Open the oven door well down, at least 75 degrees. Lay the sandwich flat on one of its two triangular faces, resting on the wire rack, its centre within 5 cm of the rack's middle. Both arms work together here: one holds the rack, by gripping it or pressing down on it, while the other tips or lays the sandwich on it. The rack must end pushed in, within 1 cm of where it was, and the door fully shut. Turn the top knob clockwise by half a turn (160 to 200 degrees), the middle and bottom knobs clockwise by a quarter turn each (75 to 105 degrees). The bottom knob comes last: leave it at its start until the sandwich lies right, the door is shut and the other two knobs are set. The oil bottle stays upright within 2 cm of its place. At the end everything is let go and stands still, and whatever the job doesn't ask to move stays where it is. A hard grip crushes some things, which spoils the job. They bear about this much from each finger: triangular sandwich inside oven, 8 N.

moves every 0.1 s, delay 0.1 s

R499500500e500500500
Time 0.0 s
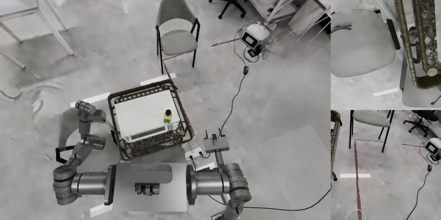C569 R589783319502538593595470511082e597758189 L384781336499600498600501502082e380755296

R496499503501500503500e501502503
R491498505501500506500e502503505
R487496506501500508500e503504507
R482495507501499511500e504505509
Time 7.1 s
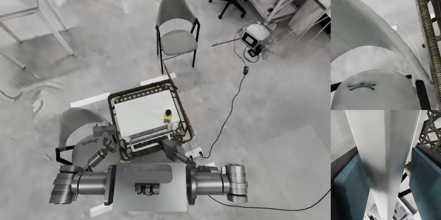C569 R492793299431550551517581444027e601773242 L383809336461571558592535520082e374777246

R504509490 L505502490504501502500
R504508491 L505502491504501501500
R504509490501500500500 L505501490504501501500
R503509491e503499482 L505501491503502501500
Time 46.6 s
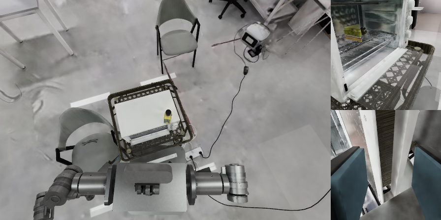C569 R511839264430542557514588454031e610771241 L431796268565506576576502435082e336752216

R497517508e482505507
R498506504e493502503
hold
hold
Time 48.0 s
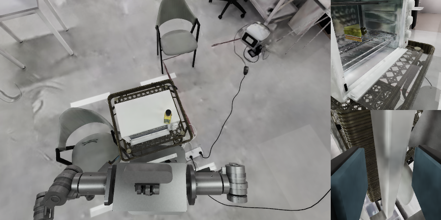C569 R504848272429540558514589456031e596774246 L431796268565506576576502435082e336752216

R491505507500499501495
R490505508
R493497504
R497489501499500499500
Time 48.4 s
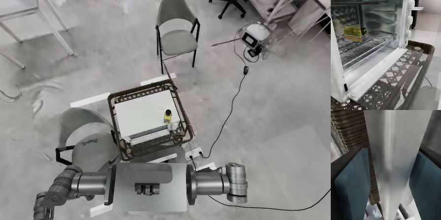C569 R501850274429540558514589456027e593775248 L431796268565506576576502435082e336752216

R500486499
R501488499
R501488500
R500487500499500500500
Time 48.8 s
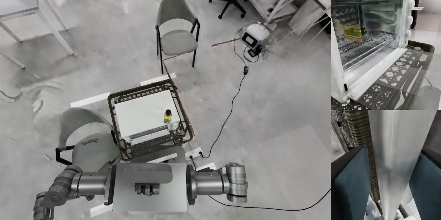C569 R500845273429541557515588455027e597774248 L431796268565506576576502435082e336752216

R500486500
R501487501499501500500
R500487501
R500486501499500499500
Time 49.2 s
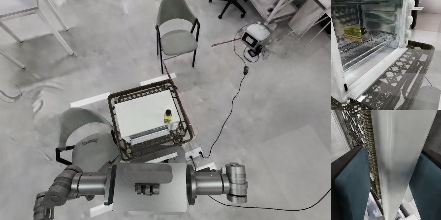C569 R501840273429543556515587453027e602773248 L431796268565506576576502435082e336752216

R500486502
R500486502
R500487502
R499486503499500500500
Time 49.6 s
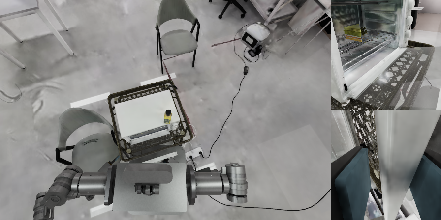C569 R500834274430544556515586452027e605772248 L431796268565506576576502435082e336752216

R499486503
R500487503
R500487504499500500500
R499487504
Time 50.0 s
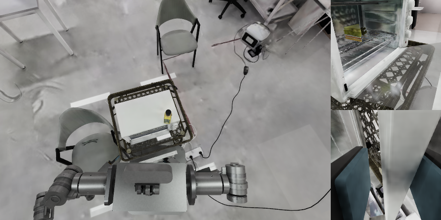C569 R500829274430545555516585450027e608771248 L431796268565506576576502435082e336752216

R499486504
R499487504500500499500
R498487505
R498487506499500500500
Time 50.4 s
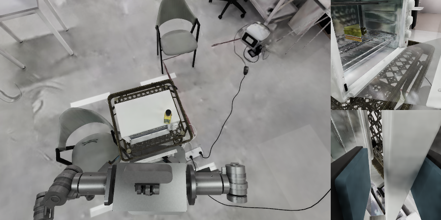C569 R500823276430546555516585450027e610770248 L431796268565506576576502435082e336752216

R499487506
R499488505
R498488506499500500500
R498487507
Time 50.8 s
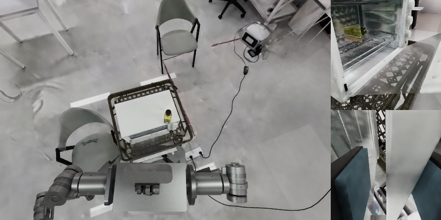C569 R499818278430547554516584449027e611770249 L431796268565506576576502435082e336752216

R498487507499500499500
R498489506
R498488507
R497488507499500500500
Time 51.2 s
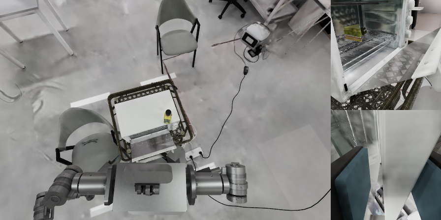C569 R498813281430548553517583447027e611769250 L431796268565506576576502435082e336752216

R497488508
R497488507
R497489508
R497489509499500500500
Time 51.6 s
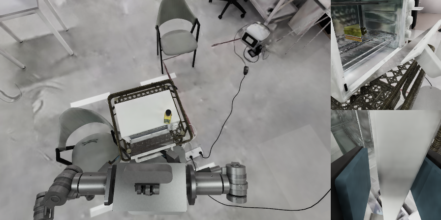C569 R497808284431549553517583446027e611769253 L431796268565506576576502435082e336752216

R497489509
R497489508
R497490509499500499500
R497490510
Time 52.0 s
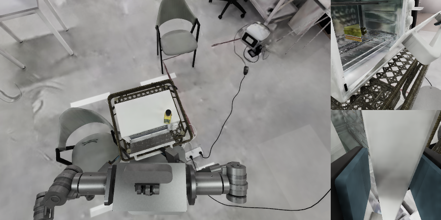C569 R496804288431550552518582445027e610768256 L431796268565506576576502435082e336752216

R496489510
R497490509499500500500
R497491510
R496491511e496500504
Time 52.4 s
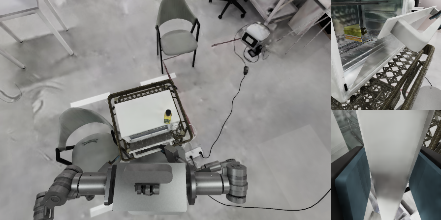C569 R495800292431551552518581444027e608768260 L431796268565506576576502435082e336752216

R496490511e496500504
R497491510499500500500
R496493510
R496492511499500500500
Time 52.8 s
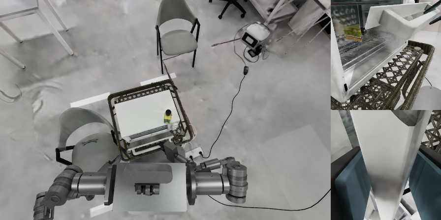C569 R494797296431552551518580443027e607767264 L431796268565506576576502435082e336752216

R496492512
R496492511
R496492511500500499500
R496493512
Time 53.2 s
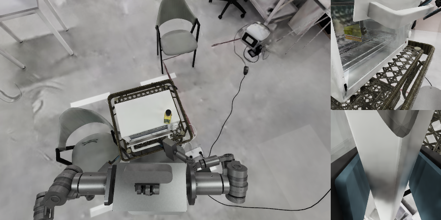C569 R492794301432553550518579442027e605766268 L431796268565506576576502435082e336752216

R495493513499500500500e496498506
R496494512e496499504
R496494512
R496495512499500500500
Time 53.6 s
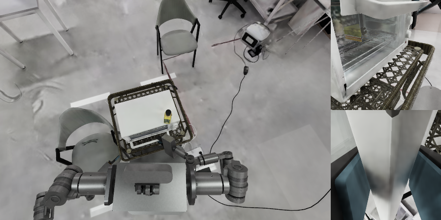C569 R491791306432554550518579441027e602765272 L431796268565506576576502435082e336752216

R496495513
R496494512
R496495512500500499500
R496496513
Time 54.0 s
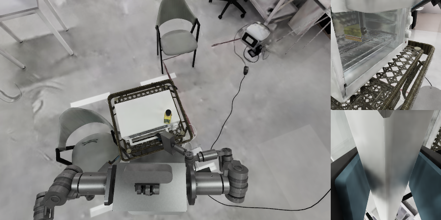C569 R489789311432554549519578440027e601763277 L431796268565506576576502435082e336752216

R497497509499499500500
R498498508
R497497511e496499503
R502496503502500500507e501504493
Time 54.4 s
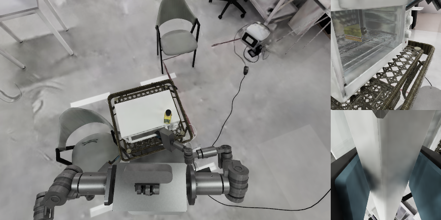C569 R488788315432555548520577439027e600761280 L431796268565506576576502435082e336752216

R507494494504501501507
R508495492504500502500
R509496491506500502510
R510495492508500502510
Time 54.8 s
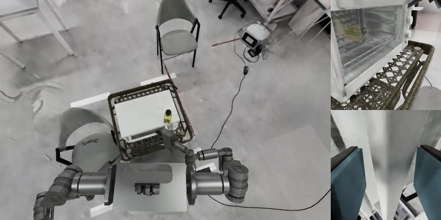C569 R490785314431551552518581444036e602763276 L431796268565506576576502435082e336752216

R509497492506500502500
R510501495508500495500
R511504496512500489500
R510504496513500487500
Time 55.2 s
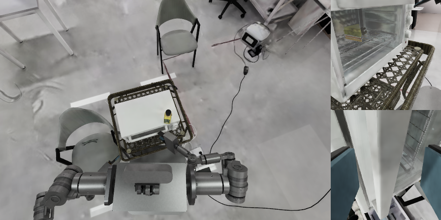C569 R495785312433546558521587456043e605765270 L431796268565506576576502435082e336752216

R510504495513500487500
R510503495513499487506e495506489
R510504496513499487506e496507488
R510504497512500487500
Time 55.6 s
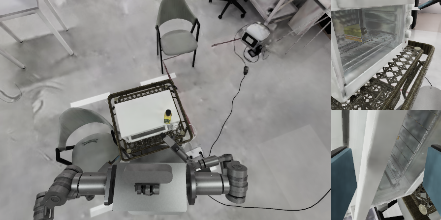C569 R499786310442546567539588474047e603767267 L431796268565506576576502435082e336752216

R511504498513500487500
R511503499513500488500
R511504500513500487500
R511503502513499487500
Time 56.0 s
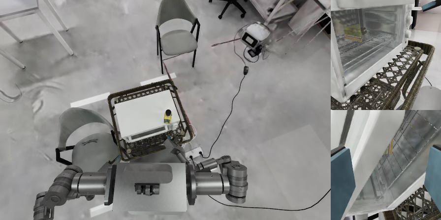C569 R504787310451542576556582490049e601769265 L431796268565506576576502435082e336752216

R512503504513499487500
R512503505513500487500e501502493
R512503505513500486500e501503492
R513503505513500486505
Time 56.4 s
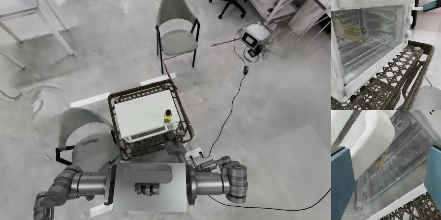C569 R509788311458535584571570506049e601769264 L431796268565506576576502435082e336752216

R513503505513500487505
R512503505513500487500
R512502506513500487500
R507501503507500493500
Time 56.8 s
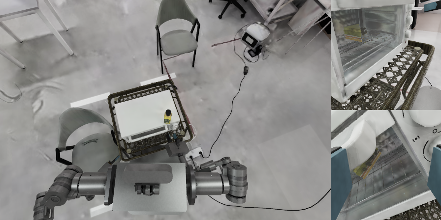C569 R514789314465526590583552518053e602769263 L431796268565506576576502435082e336752216

R507502503507500493500
R509502505510500490500
R507502504508500492500
R506501504507500493500
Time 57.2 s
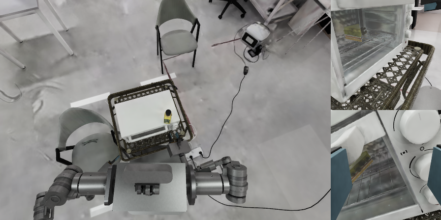C569 R518790315467519593589539523053e602769264 L431796268565506576576502435082e336752216

R507501505507500492500
R507501505507500493500
R505500504506500495500
R504500504505500495500
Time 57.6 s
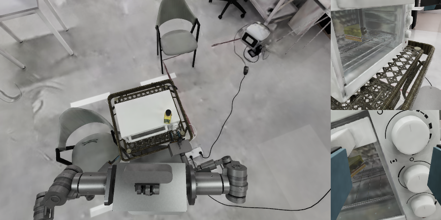C569 R520790317469513594592527527053e603768264 L431796268565506576576502435082e336752216

R504501504505500494500
R504501504505500495500
R504500503504499496500
R503500503504500496500
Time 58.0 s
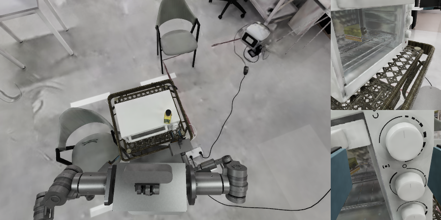C569 R522790319470508595594518528053e603768265 L431796268565506576576502435082e336752216

R503501503503500496500
R502500502502500497500
R502500502502500498500
R502501502503500498500
